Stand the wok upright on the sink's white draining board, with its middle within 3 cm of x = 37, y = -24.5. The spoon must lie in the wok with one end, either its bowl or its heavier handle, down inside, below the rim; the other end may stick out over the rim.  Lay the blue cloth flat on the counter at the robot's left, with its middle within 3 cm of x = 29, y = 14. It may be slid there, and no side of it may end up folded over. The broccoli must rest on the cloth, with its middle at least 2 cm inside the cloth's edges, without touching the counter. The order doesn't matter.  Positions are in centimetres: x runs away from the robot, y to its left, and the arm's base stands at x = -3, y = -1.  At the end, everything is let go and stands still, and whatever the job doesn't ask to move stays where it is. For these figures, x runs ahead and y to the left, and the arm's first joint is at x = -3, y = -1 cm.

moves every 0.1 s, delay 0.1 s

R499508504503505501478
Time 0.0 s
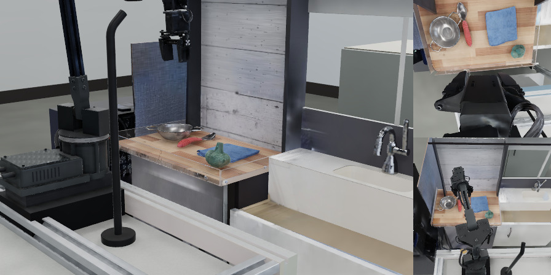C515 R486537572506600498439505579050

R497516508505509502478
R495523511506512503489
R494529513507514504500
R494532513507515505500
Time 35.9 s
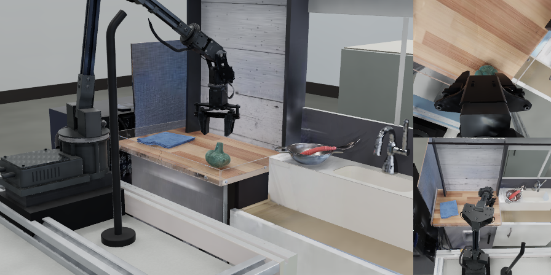C515 R509574551501600499405501532040

R508500491501500498500
R507499493
R506497495
R505496497
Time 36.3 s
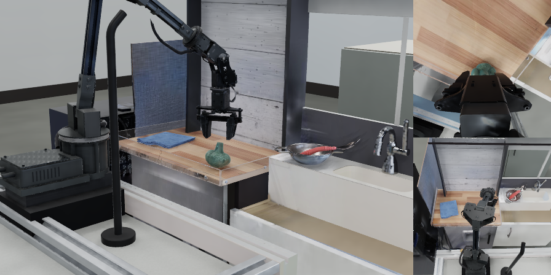C515 R510576549501600499405501531040

R505496497
R506496497
R505496497
R504496498
R503497499
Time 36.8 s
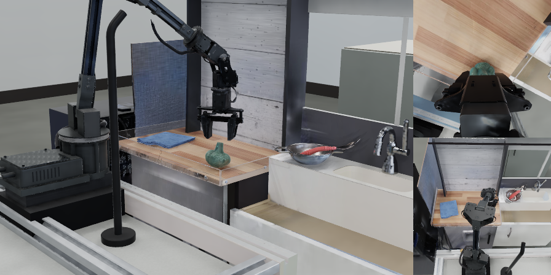C515 R511576549501600499405501532040

R502498500
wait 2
R500506498
R499513496
R498517495
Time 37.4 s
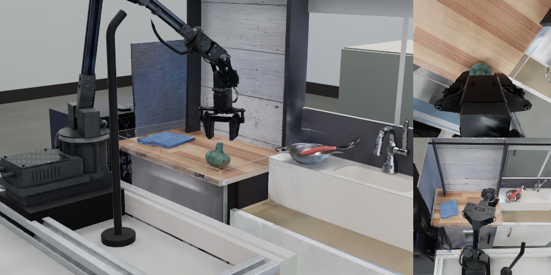C515 R512576548503600500405503532040

R498518497
R497513498499500502460
R497506498499500502460
R498503499499500501475
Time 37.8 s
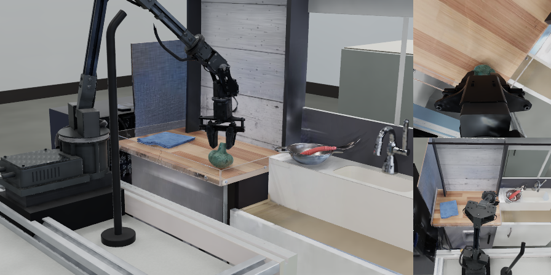C515 R512580548504600501405503532023

R498503499499500501479
R498503498499500501479
R498503498499500501479
R496495502
R495488505
R494483508
R495480509500500500481
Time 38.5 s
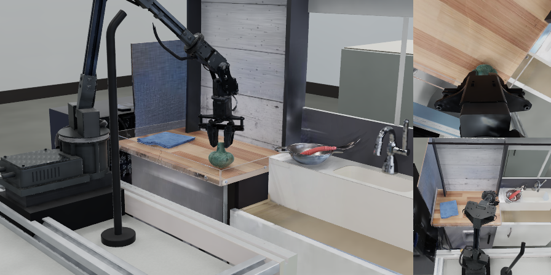C515 R511579548502600500406502533019

R496486507500499500483
R498493504500499500483
R499497503500500500483
R499498503
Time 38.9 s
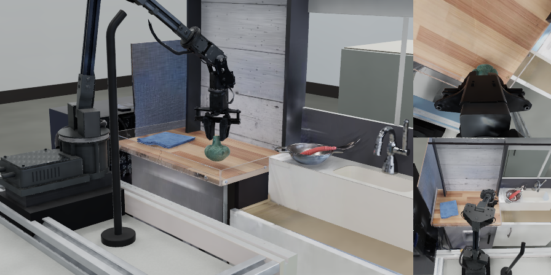C515 R509576548501600500406501533018

R499498502
R499497502
R499498502
R500499502
hold
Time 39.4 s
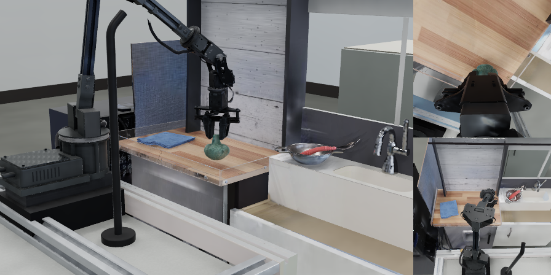C515 R509576549501600500406501533018

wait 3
R495500508
R489500517
R484501527
R481500532
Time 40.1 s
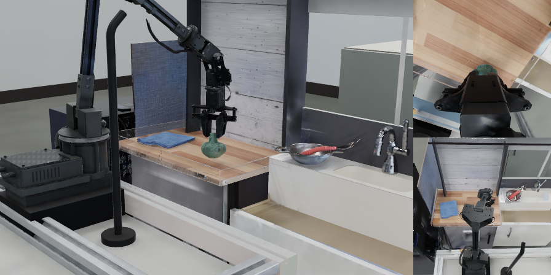C515 R507575553501600500407501536018

R480501533499497500490
R480502532499496500490
R479502533500496500490
R479503533
